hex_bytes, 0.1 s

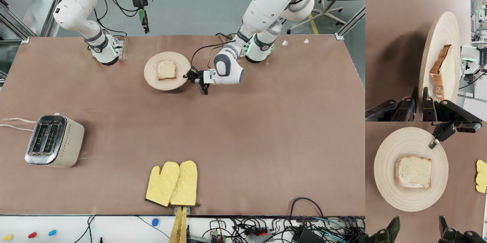R -212 672 767, 10 79 -60, 13 -61 -78, 59. L 1 863 603, -80 49 34, -45 -87 21, 7. Camera 938, -2 94 33, 100 2 0

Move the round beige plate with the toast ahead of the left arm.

8008008008008008004CC8157D27687FD8307DDFFF
